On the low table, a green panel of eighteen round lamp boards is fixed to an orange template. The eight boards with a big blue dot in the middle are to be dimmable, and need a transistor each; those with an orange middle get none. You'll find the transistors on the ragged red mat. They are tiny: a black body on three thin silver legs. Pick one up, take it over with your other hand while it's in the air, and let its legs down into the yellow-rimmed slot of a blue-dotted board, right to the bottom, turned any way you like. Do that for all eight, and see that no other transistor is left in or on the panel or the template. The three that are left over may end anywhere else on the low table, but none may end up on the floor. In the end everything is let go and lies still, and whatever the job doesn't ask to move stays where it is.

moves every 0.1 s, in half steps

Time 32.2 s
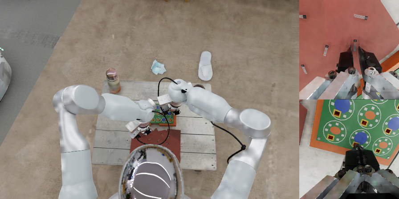C562 R531817394497600508469491595003e598714332 L492822366500600500432500574010e438679344

R502508500
R502506500
hold
hold
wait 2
R500498502502500500514 L500504500
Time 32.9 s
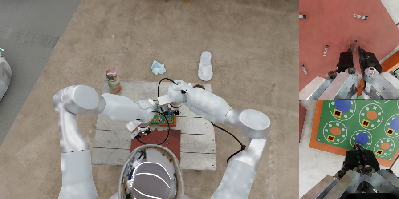C562 R531818394497600508468491594003e598714332 L492823366500600500432500574010e438679344

R500496502502500500511 L500508500
R500490500500500500508 L500506500500500500491
R502486496 L500504500500500500491
R500474498504488504500
R498466500511476509500 L496500502
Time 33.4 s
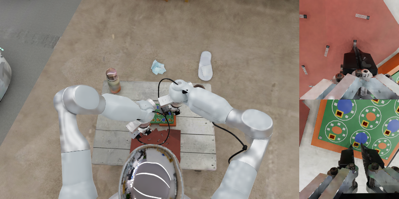C562 R530815394494599510463489592012e600712330 L492823366500600500432500574001e438679344

R498462496516470507500 L496492502502492498500
R497460490520468505500 L498482504504482496500
R489462483522468501500 L498478502506474494499
R489466479524470499500 L500480500506468494499
R481468473524468497500 L502480500504466496499
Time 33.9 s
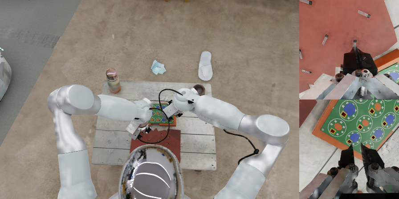C562 R528807392487596526439472574012e609708324 L492819367503600504418500557001e434676342

R480470471524468495500 L504480502504468498499e472504495
R478472469526470493500 L506480506500468498499e470512498
R478474467526470493500 L508484502496466496499
R474476465526470493500 L509482510496466498499
R476478467526470491500 L505482512496468500499
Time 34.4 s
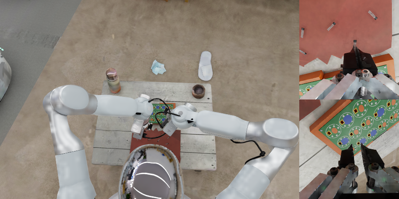C562 R523800385484588545420462547012e614704320 L493815368503600503404502529001e431677342

R476482465524470491500 L507480516494468498499e482516501
R476484467524470491500e510500491 L505480514490468499499e476524501
R478486469526472491500e510504491 L505480514488468497499
R478492463524472491500 L505480514488470497499
R478496461522470491500 L501482514486470497499
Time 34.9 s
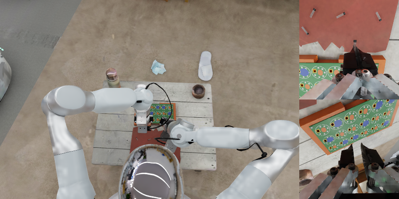C562 R518797379479578558409462518012e615703319 L494810370504600495400504504002e428679342

R478492465522470491500 L501482514484470497499e482522501
R478494469524470491500 L501480516484470497499e478528503
R476496471524470491500e508510492 L505480514484470495499
R477500475522470491500e508514494 L511480513482470495499
R477504477520470491500 L511482513482470495499
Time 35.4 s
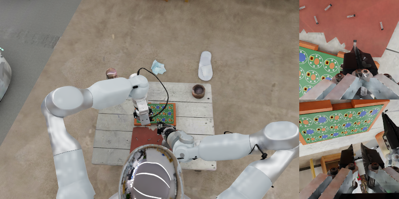C562 R511794373465565568406471480012e616703318 L496805372511597479404505473002e425685343

R479506483519470489500 L513484513484470495499
R481506487521472489500 L513486509482470497499
R484504493523472489500 L512488507482470495499e490532505
R488506495521470489500 L513490509482470495499e484534503
R490506499521470489500e508498494 L510490505482468493499
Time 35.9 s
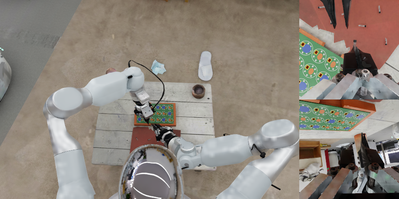C562 R505795370451555568415487450012e615702319 L499801373523591467415502448002e424691343

R494504502521472489500e508500492 L510490505483468491499
R496510502518476491500 L506490502488478493499
R496512504516480491500 L506492500490486497499
R498508508510490493500 L506494500496492498499
R498504508
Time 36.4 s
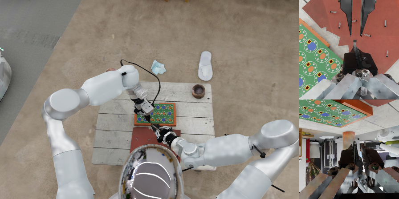C562 R503797371444550566424500435012e616702319 L501799373532587463424500435002e422693343

R498500506 Le506488500
Le508488502
hold
hold
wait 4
R496500504
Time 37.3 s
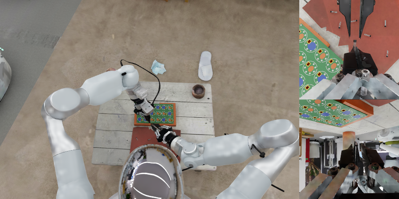C562 R503797371444549566424500435012e615702319 L501799373532587463424501435002e422692343

R494502506
R494504506
R496506502
R498504500500500502488
R500502500500500502488
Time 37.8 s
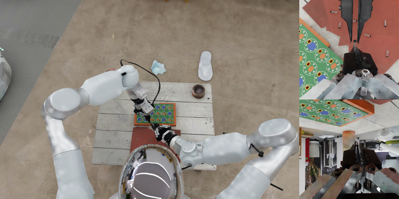C562 R502797373443549566424500435005e614703320 L501799373532587463424501435002e422692343

R500504500498500500493
hold
hold
hold
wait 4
L500498500500500502514
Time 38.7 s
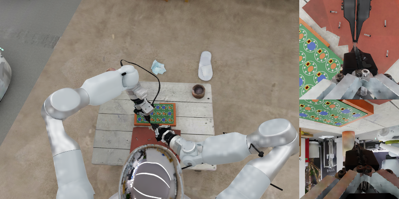C562 R502798373443549566424499435003e614702320 L501799373532587463424501435002e422691343

R502500500 L500498500500500502509
R510494499499492490498 L492494502506512506506
R518488501497482482498 L484492503515524511500
R529482526497476478498 L490498493519530513500
R539482548499476474498 L495508482519532511500
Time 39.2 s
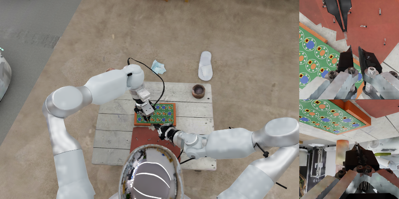C562 R505799372442559556433504426003e616695318 L499798374521592468416501446010e425687343

R542484568501476472498 L499516476519534511500
R534488568501474472498 L499516476519534511500
R532494570501474472498e475460513 L501516476518534507500
R530500567499474472498e467468520 L501516476518534507500
R526504567499476472498 L499518476518534505500e496498498
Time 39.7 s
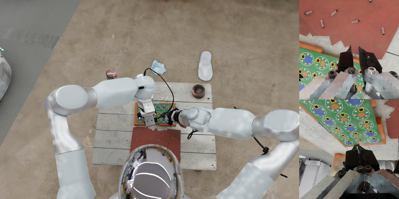C562 R515800387449577539457516411003e609682320 L499802369505598483403501477010e429681343

R524506567499474472498 L503518476518534503500e490506499
R521510559499472472498 L505518476516534501500
R521512555499474472498 L507516476516536501500
R514514543496474470498 L505516478516536499500
R512514535496472470498 L501520478514536499500e484514499
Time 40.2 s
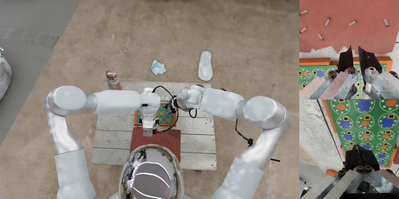C562 R521804398463590524485519403003e594677329 L500806365501600499400501510010e428681342

R508514530497472472498 L499522478512538499500e478522501
R505514526497472472498 L505522476512538497500
R501514518496472470498 L505520478510538495500
R499518512496472470498e439514525 L501520480506538498500
R498518506495472472498e447520523 L497520484504536500500
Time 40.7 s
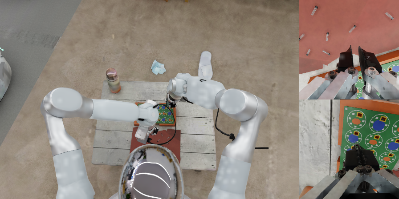C562 R524808403484598513514515402003e576676336 L501811362505600508410501544010e425684342

R494516504493474474498 L499518486502538500500e488516501
R492514502495476476498 L497518488498538502500e494514502
R494514502497478480498e463524514 L502516492496536502500
R496518498497486488498e497532510 L500514498496536504500
R492518496 L498516500496536506500
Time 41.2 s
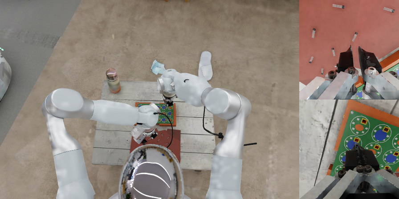C562 R524811404499600508531508405003e567681340 L501814359505600504431500573010e426686343

R494516494 L498518500496538506500e538486508
R498512496 L500516500494538508500e554470507
R498506498e520518501 L492508506498520508500
R498504498e520516501 L495504510
R492504494 L496502506
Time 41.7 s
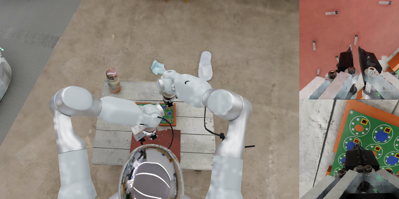C562 R524813404499600508531508405003e570684340 L501817359502600501447500585010e432684344

R496502496 L496502504
R498502496 L498502502
R498502496
R498502496
R498502496
R498502496
R498502496
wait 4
L498504500498502500500
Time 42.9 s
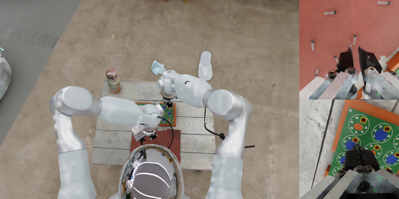C562 R523813404498600508532508406003e570685340 L501817359502600501447500585010e433683344

R500502502 L498508500498504500500
R500504502 L500510502500506500500e530478500
Re520520501 L500510500500508502500e540470498
R500504502e524522501 L494508504500510504500
R496506498 L494508504500508502500
